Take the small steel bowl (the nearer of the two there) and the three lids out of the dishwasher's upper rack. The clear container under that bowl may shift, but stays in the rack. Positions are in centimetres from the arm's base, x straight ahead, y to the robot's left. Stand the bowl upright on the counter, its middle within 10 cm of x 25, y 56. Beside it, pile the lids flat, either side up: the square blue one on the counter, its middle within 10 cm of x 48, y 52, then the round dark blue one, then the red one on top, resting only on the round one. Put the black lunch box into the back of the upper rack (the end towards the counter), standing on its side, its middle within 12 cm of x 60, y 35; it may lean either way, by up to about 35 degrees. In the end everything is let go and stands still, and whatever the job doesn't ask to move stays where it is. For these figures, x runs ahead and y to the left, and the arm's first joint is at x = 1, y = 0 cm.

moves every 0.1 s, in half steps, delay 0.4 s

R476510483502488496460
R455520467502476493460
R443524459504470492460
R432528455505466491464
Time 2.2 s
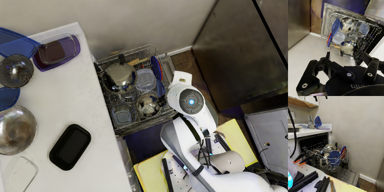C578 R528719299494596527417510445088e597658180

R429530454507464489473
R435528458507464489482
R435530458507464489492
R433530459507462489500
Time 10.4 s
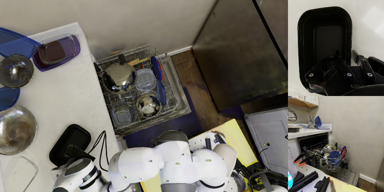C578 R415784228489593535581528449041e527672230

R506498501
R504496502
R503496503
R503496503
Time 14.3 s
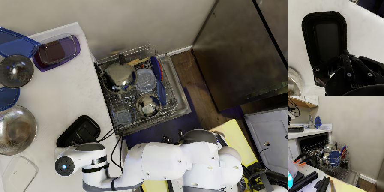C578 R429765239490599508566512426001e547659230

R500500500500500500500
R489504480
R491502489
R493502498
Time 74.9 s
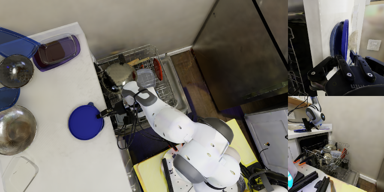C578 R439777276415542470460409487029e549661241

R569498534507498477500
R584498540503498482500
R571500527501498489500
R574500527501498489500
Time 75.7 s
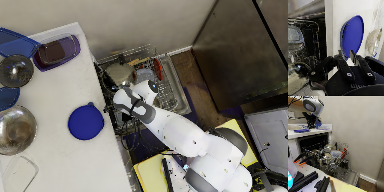C578 R452775286431569478435428477028e556656234

R566516527498494488500
R570522536497494487500
R556520524495494491500
R554526528494494489500
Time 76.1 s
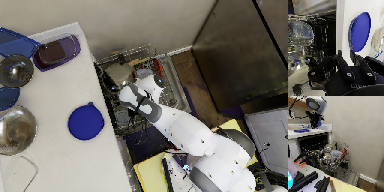C578 R462775294436575481429434475028e560655234

R553532534496494488500
R557540544494494487500
R543538534494494489500
R540544542494492489500
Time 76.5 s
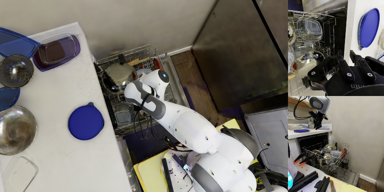C578 R471777302441579484425439474028e561655235

R539548548494492489500
R544554557494492487500
R534546545494494489500
R535548546493494488500
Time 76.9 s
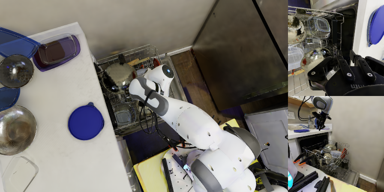C578 R479780308445582486422443473028e561655237

R538550549493494488500
R542554558494494487500
R534548545491494489500
R536552548493494488500
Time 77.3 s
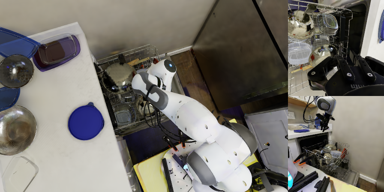C578 R485785317450586488419449472028e559657241

R539554551493492488500
R545558559493494485500
R537550545491494489500
R538552546491494489500
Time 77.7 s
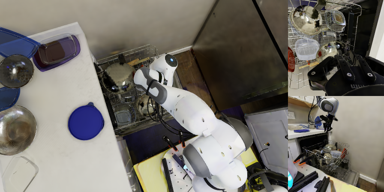C578 R492789325455589489416454471028e557660245

R542554551493494488500
R550558558493494485500
R538552544491494489500
R539556545491494489500
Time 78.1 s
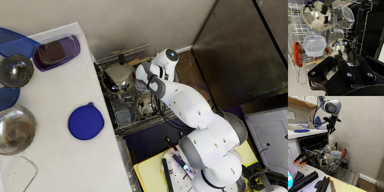C578 R499794335462592492413461471028e555663251

R543558550493494488500
R550562558493494485500
R541554544491494489500
R542558546490494488500
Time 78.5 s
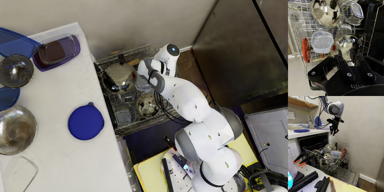C578 R505798344467594494411467470028e552667256

R545560549491494486500
R552562558493496485500
R541556544491496489500
R542560546490496488500
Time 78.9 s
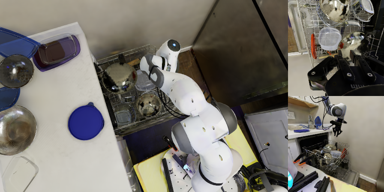C578 R512803353473596496409473469028e551672261

R545564549491496486500
R551570556493496485500
R541562541490496488500
R543572540490496488500
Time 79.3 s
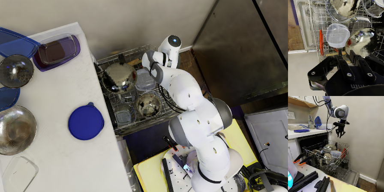C578 R517807360478597498407478469028e549676265

R543580543490496488500
R544586544490496488500
R539580535490496490500
R526582520489496493500
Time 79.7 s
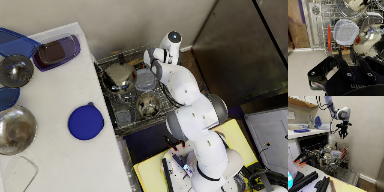C578 R524812370485599500406485469028e548684271

R515580506488496494500
R509578498489496496500
R505574493490496498500
R505568493489496499500
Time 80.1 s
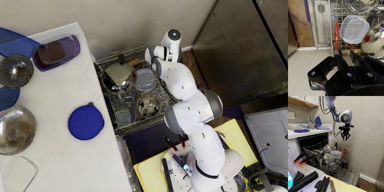C578 R528820376489599501406490469028e547690276

R505560493490496500500
R503556495492498499500
R505554493493498501500
R505554493493498501500
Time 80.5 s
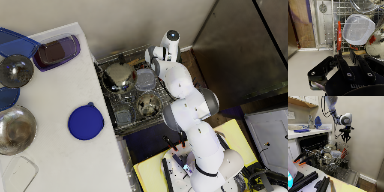C578 R529825376491600500406491468028e546694278

R505556493493498501500
R505550493491498502500
R505544493491498502500
R505540493491498502500
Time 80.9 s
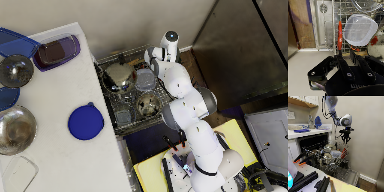C578 R528828376491600499406492468028e545697279

R504536492491498502500
R505536491491498502500
R504536489491498502500
R507532489493498501500
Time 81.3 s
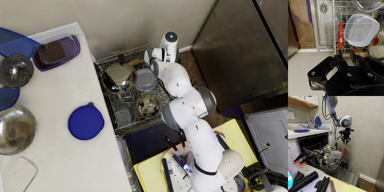C578 R529830377491600499406492468028e545699280

R505522493493498501500
R501508494
R497498497
R497492497
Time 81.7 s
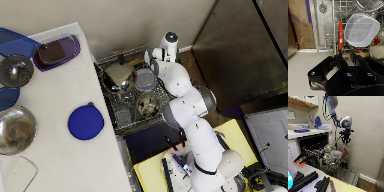C578 R529833376491600498405491469028e546700281

R497494497
R502496496
R502496496
R502496496
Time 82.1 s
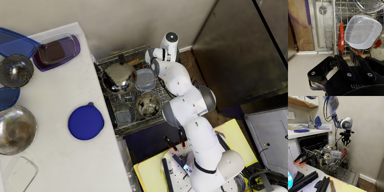C578 R529835376491599496406490468028e546702282

R502496496
R502496496
R502496496
R502496496
R501520494
R501540494503502500500
R499554493
R499558498
R497556505506504501500
R496550511506504501500
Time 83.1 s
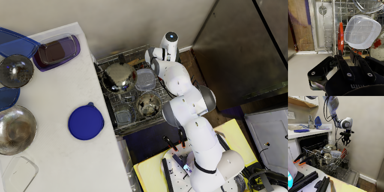C578 R529836375491599495406490468028e546703282

R494544515507504502500
R492538519507504502500
R492536522507504502500
R491536523507504502500
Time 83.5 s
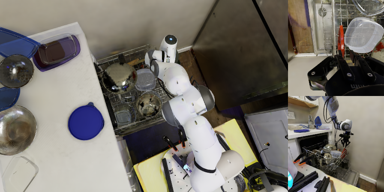C578 R529842372491599493406490468028e546705283

R491538523507504502500
R491536523507504502500
R492530522507504502500
R492524522507504502500
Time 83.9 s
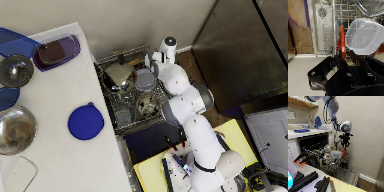C578 R529845372492599493406490468028e546707284

R492520522508504504500
R492516522508504504500
R492516522507504502500
R494516518507504502500
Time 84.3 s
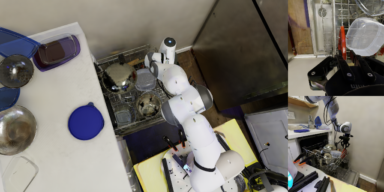C578 R529847372492599493406490468028e546709284

R494512512
R498508507
hold
hold
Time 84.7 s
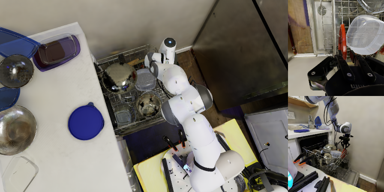C578 R528848374491599496406490469028e546710284

hold
hold
hold
hold
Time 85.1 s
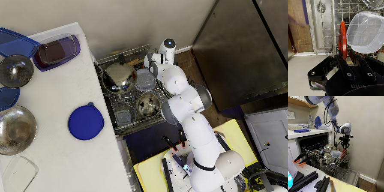C578 R528850375490599497405490469028e546712285

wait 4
R502498499499500498472
R502498499499500498472
R502498499499500498475
R500498497499498498484
R497498497499498498487
R497498497499498498487
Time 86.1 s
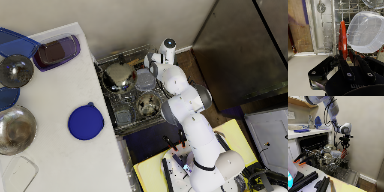C578 R528850375490599497405490470016e546712285

R500498497499498498487
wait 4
R504450499
R507402499
R511356501
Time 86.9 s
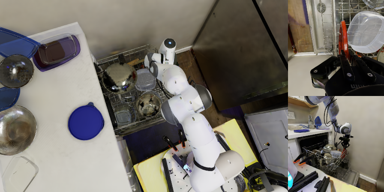C578 R528850375490600497405490469013e546711285

R517328496
R520320484498504501490
R523324474497506503490
R505336447493506511490
